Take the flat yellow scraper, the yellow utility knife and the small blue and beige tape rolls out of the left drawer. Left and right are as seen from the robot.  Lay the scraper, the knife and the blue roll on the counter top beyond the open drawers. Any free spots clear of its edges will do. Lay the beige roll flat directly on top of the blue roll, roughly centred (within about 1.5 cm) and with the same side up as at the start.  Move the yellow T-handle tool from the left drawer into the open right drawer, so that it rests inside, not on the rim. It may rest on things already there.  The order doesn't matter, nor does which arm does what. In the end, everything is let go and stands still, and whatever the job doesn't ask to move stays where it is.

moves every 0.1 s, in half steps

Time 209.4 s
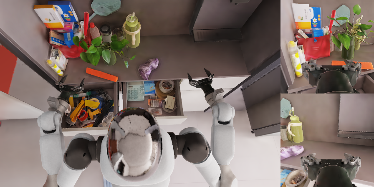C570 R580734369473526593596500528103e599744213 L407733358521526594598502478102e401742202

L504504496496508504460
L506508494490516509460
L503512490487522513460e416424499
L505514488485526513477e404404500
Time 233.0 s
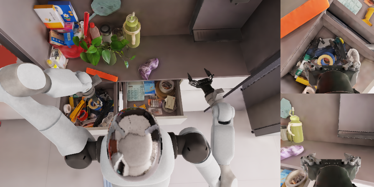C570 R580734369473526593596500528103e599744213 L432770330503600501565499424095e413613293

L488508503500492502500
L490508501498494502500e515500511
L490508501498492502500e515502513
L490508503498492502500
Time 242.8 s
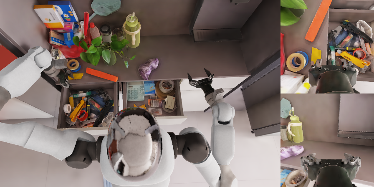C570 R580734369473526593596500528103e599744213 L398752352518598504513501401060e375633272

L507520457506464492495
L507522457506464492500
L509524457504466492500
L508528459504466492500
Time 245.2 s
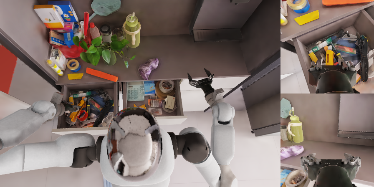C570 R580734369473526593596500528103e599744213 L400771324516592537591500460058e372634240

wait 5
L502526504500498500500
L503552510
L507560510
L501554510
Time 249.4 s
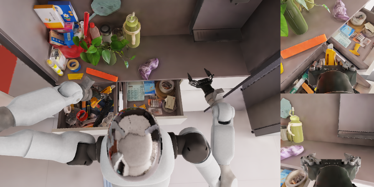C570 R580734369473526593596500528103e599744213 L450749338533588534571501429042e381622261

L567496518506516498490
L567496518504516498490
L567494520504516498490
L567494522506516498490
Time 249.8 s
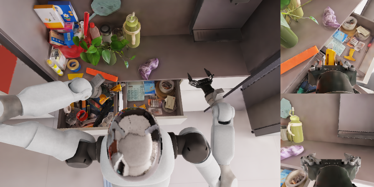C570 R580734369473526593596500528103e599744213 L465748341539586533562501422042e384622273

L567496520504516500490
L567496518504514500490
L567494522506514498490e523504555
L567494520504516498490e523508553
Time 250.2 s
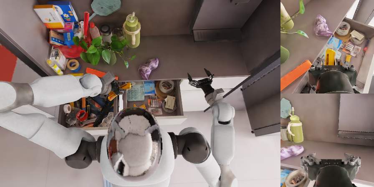C570 R580734369473526593596500528103e599744213 L479747344544585530553503415042e391622284

L567494520504516498490
L569494520506516498490
L569494520506516498490
L567494522504514498490
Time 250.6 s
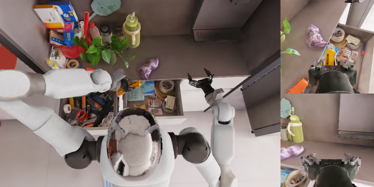C570 R580734369473526593596500528103e599744213 L493746348548583528543505410042e398622295

L568494524504514498490
L568494526506516498490e533514546
L568494528506516498490e531518546
L568496530504514496490
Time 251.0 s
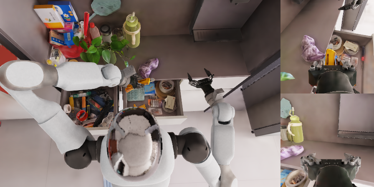C570 R580734369473526593596500528103e599744213 L507745352553582524533507406042e406624304

L566496532504516498490
L564494534504508498490
L564494538
L564496538
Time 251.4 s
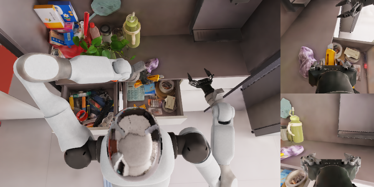C570 R580734369473526593596500528103e599744213 L520745358555581522528508404042e416626312

L563496542e533530542
L561494544e525538543
L561494544
L561494546
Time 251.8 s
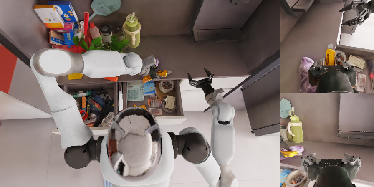C570 R580734369473526593596500528103e599744213 L533745366555581523528508404042e423632319

L559496549
L557496549e534540536
L557496549e530546536
L559496551
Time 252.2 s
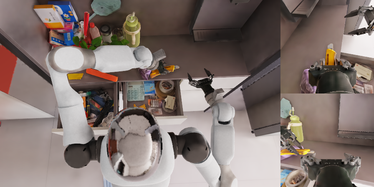C570 R580734369473526593596500528103e599744213 L545745374555581522528508404042e432638326

L561496548
L553510549
L543520546e536548528
L524516533e515542521
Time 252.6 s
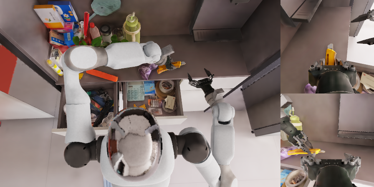C570 R580734369473526593596500528103e599744213 L554748382555581523528508404042e440645330

L511520521
L507526514
L502532508
L501526510
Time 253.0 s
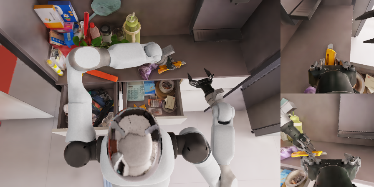C570 R580734369473526593596500528103e599744213 L556752385555580523528508404042e442650332

L501520510e495530512
L500510504e491526511
L500508504
L500510506
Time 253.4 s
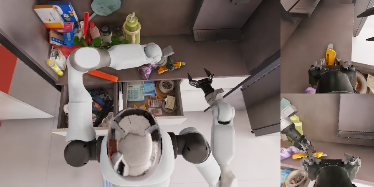C570 R580734369473526593596500528103e599744213 L556755385555580523528508404042e441654334

L498514504
L498514504
L498514504e496520506
L498510504500500502517e496518506
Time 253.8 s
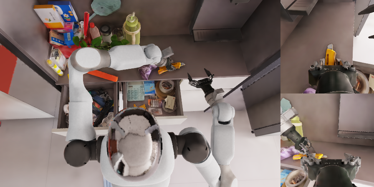C570 R580734369473526593596500528103e599744213 L556757386555580523528508404043e441656335

L498504502500500500517
L498502502500500500516
L500500500500500500506
hold
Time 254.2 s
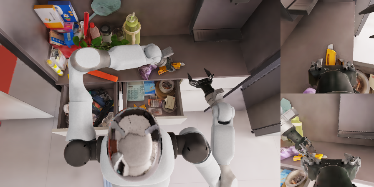C570 R580734369473526593596500528103e599744213 L556758386555580523528508404059e440657335

hold
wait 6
L494480500
L488458499
L481434485
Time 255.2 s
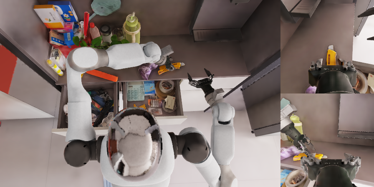C570 R580734369473526593596500528103e599744213 L554752386554581523528509404059e438654334

L476426469
L480438465
L484452467
L491478479
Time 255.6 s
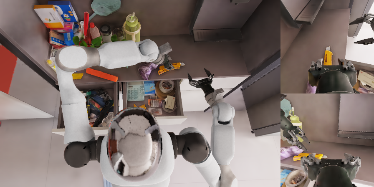C570 R580734369473526593596500528103e599744213 L550741380555580523528508404059e432646330

L498492492e502482492
Le506488496
hold
hold
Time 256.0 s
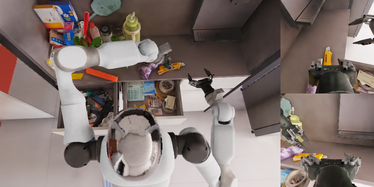C570 R580734369473526593596500528103e599744213 L550740380555580523528509404059e432644329

hold
hold
hold
hold
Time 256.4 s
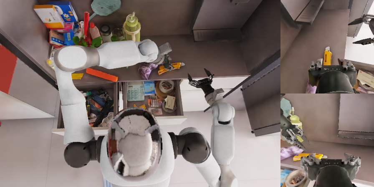C570 R580734369473526593596500528103e599744213 L550740380555581523528509404059e432644329

hold
hold
hold
hold
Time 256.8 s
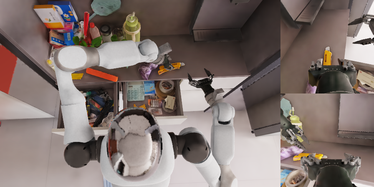C570 R580734369473526593596500528103e599744213 L550740380555580523528509404059e432644329

hold
hold
hold
hold
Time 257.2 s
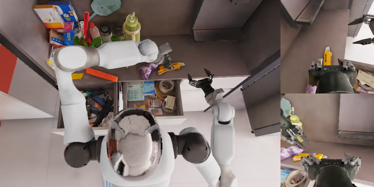C570 R580734369473526593596500528103e599744213 L550740380555580523528509404059e432644329

done
